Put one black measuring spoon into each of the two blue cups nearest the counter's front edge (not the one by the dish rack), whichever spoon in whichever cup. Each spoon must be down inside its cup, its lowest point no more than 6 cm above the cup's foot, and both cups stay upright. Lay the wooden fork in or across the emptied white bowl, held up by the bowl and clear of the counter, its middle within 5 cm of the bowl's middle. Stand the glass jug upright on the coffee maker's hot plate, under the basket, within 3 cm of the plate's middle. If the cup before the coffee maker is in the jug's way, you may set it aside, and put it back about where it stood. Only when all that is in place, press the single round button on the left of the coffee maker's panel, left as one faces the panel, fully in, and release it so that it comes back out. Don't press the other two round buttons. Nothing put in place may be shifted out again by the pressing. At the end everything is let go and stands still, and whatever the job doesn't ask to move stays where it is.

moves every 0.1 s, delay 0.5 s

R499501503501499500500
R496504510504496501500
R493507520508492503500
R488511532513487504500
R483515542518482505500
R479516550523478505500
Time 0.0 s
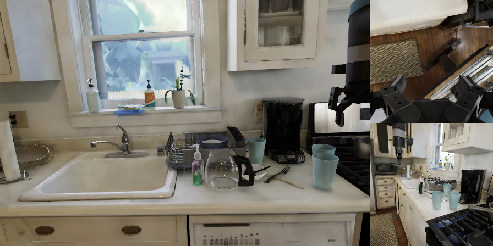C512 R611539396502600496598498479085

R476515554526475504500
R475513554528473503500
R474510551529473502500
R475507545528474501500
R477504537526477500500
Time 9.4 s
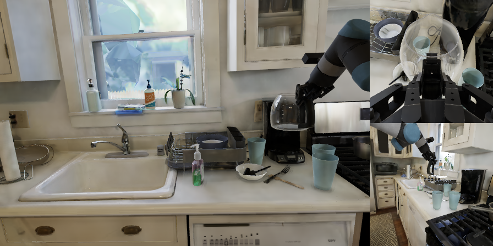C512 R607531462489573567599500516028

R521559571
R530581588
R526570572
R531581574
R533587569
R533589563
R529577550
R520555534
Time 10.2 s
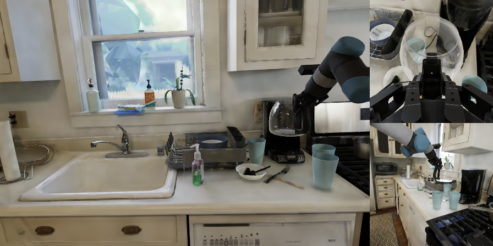C512 R613547482489573567599500516028

R513535520
R507520510
R503511505
R501506502
R500504501
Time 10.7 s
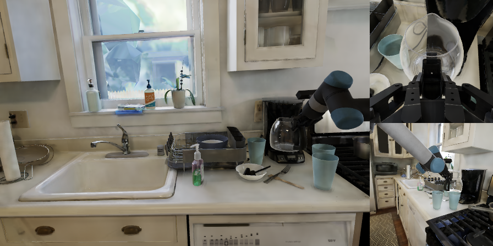C512 R621568498489573567599500516028

R500503500
hold
hold
hold
hold
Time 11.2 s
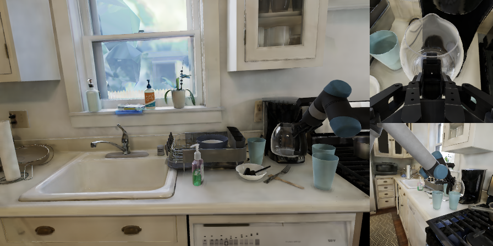C512 R623573500489573567599500516028

hold
R502501505
R505502510
R507503516
R509504519
R510504521
R510504522
R509504519
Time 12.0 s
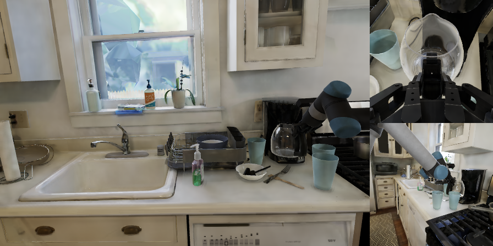C512 R623573501489573567599500516028

R508503520
R508502520
R507501522
R507500523
R507500523
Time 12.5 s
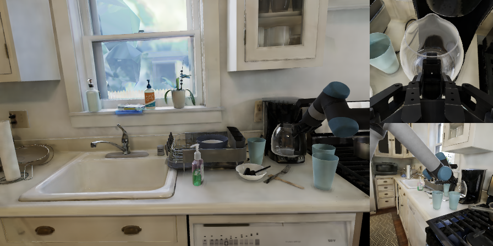C512 R626574507489573567599500516028

R507500524
R506500520
R505500520
R505500521
R504500522
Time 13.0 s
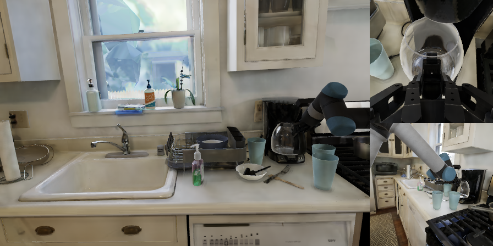C512 R628575513489573567599500516028

R504500523
R504501524
R504501525
R503501521
R502501519
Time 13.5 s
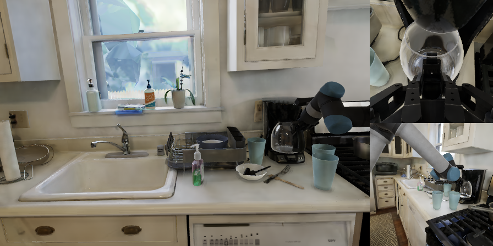C512 R630575519489573567599500516028

R501502517
R501504512
R500506508
R500506505
R500505503
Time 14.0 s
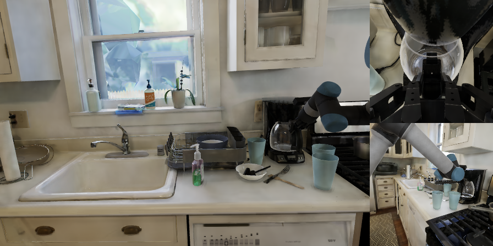C512 R631575526489573567599500516028

R500503502500500500522
R499501501500500500522
R499500501500500500522
R499500500500500500522
R501490491500500500522
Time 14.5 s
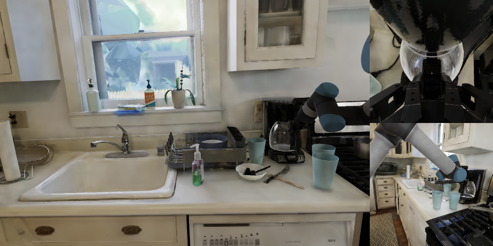C512 R631576529489573567599500516028

R503481481500500501507
R502466468500503499484
R501454457499506498485
R490448456499513495485
R479447457498520493490
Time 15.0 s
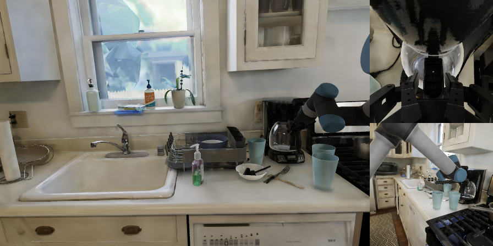C512 R631576529489573567599500516050

R468449460498525491492
R461450463498529490500
R456451464498530489500
R453451466498531488500
R457455470498528489500
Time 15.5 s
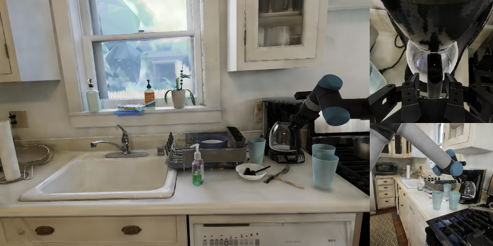C512 R630565520495574567599497510034

R461460474499524491500
R473470481499517493500
R483479487500511496500
R491488492500506497500
R495494495500503499500
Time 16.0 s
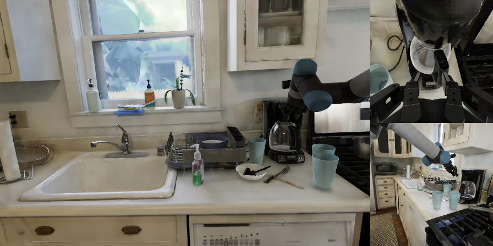C512 R617550509526575561596485477034

R498497497
R499498498
hold
hold
hold
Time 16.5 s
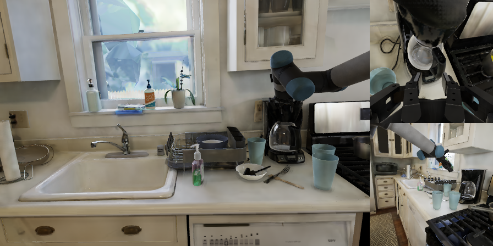C512 R611544505536573557592481466034

hold
hold
hold
hold
hold
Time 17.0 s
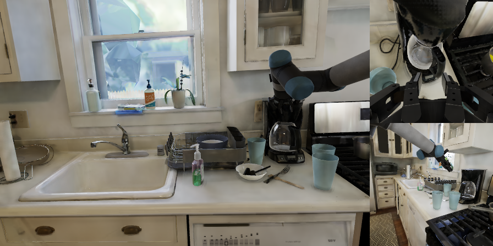C512 R611544505536574557592481466034

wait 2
R485514496
R446546483499500501500
R396590458498501501500
R403585460
R424569466
R403590444
R426571454
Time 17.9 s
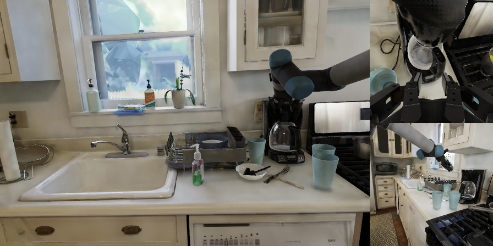C512 R606547504536574557592481466034

R399598426
R422578439
R415588423501500498500
R439566440
R448559444
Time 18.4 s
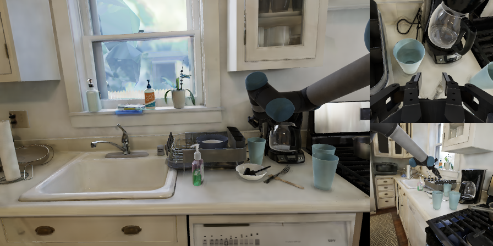C512 R578571491536575556592482466034

R466541461
R479528474
R489517485
R495511492
R498507496
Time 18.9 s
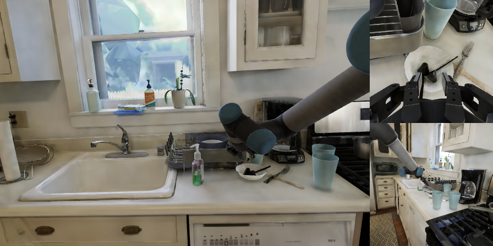C512 R557591474536574557592482466034

R501503499
R502501501
R502499502
R502498503
R502497503
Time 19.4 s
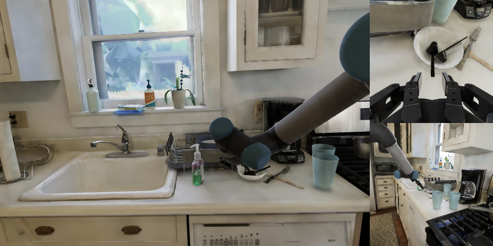C512 R551598467537574557592481466034

R502497502
R501497502
R500498501
R499498501
R499498500
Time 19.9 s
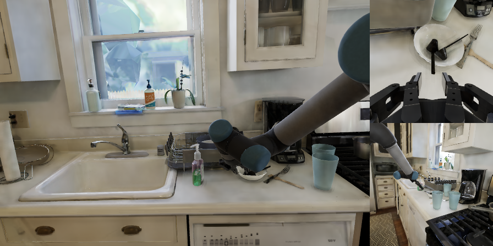C512 R552598467537574557592480465034

R499498500
R499498500
R499498500
hold
hold
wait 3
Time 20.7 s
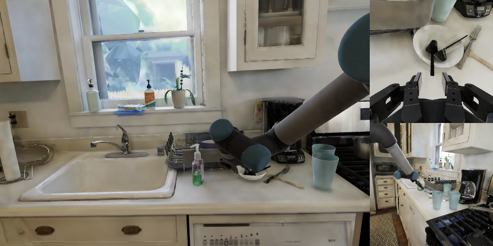C512 R552598467537574557592480466034

R502505503
R505509506
R507513510
R509518512
R510520513
R511522514
R511521513
R510520512
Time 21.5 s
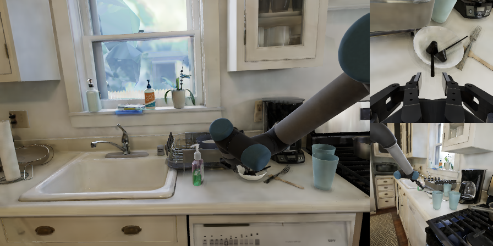C512 R552598468537573557592481465034

R509518511
R507514508500500499466
R505511505500500499466
R503508503499500499466
R503507502
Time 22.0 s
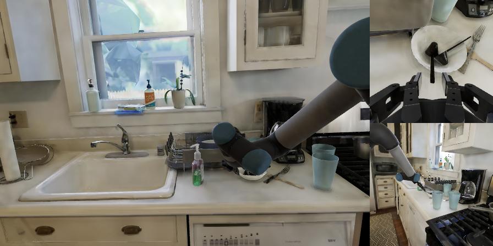C512 R555603472537573557592481465034

R502506501499501499476
R502505501499500499491
R502491500499500500492
R502477499499500500492
R514460496491499503492
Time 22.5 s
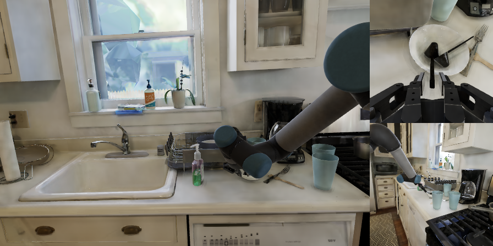C512 R556605474537573557592481465008

R527445494484497505492
R542439490477496508492
R554437487473495509493
R562439484471495510493
R550454486477496508493
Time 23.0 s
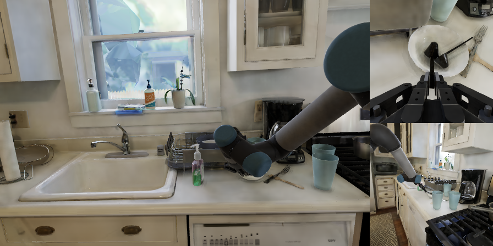C512 R557603474537574556592480466008

R552455485477496508494
R555455485476496509494
R561451485474496509493
R567448484472495510493
R570446483470495511493
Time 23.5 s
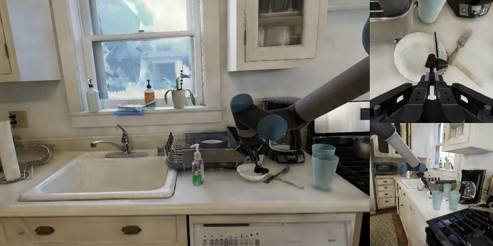C512 R571585471528588537595480475006

R554457486477496509493
R555457485477496509493
R557456485476496509493
R563453484474496509493
R569449483472495510493
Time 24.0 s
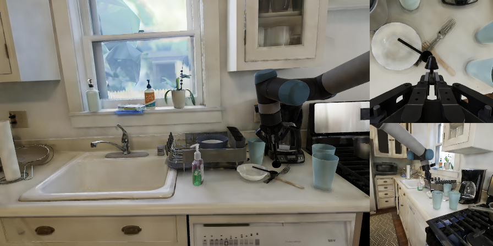C512 R589572467519597513597483484007

R572448482471495511493
R574448482470495511493
R566454483472496510493
R558460485475496509493
R541472489483497506493
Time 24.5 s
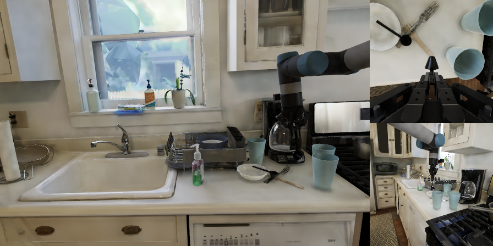C512 R607560463510599487599489492007

R526482493489498504493
R514490496494499502493
R506495498497500501493
R503498498
hold
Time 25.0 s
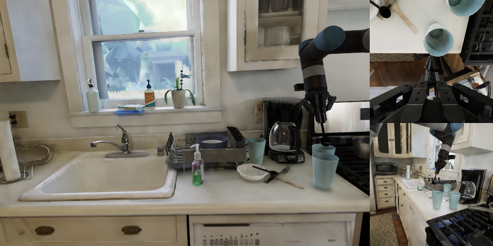C512 R628545458501591459600498499007

hold
hold
hold
hold
R499503501
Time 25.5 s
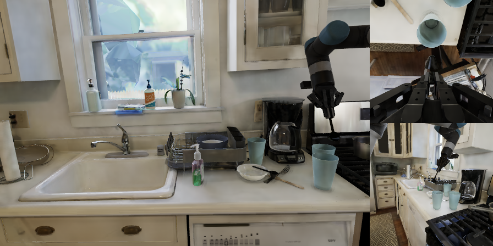C512 R630543457500589455600500500007

R499509503502499501493
R500520506505498502493
R500532509508496502493
R501542511512494503493
R501551511515493503493
R501559510518491504493
R501563507519490504493
R501565504521490504493
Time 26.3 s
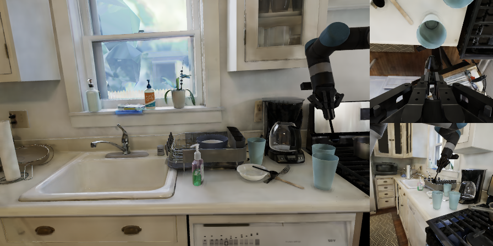C512 R630548459500591458600501501007

R501564499521489503493
R500561495521489502493
R500556491520489502493
R499550488519490501493
R499542487517491501493
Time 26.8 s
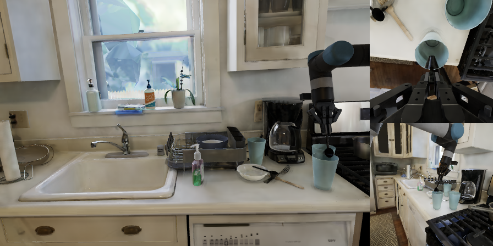C512 R631564462499596472599503509007

R499533487514493500493
R499523489510495500493
R499514492507497500493
R499507495504498500493
R499502497
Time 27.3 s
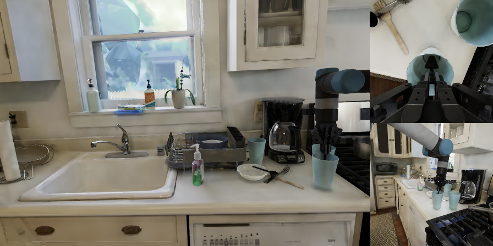C512 R631582460499600493598502521007

hold
hold
hold
hold
hold
